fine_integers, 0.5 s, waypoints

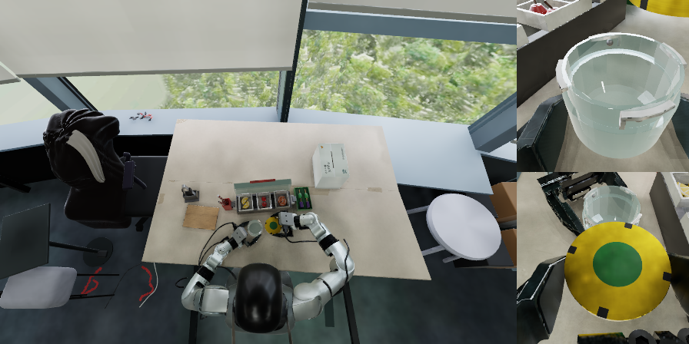R 271 -50 77, -6 84 -54, 100 7 -1, 73. L 265 34 22, 60 -76 -25, -78 -62 1, 68. Camera 62 0 1050, 43 2 -90, 3 -100 -1
27075,-5041,7672,-15516,-16544,-8447,7279,26488,3431,2192,19265,-9193,14770,6808

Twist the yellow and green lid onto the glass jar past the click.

26578,456,9332,-13228,-17880,-6945,6210,26538,3492,2193,19261,-9181,14804,5622
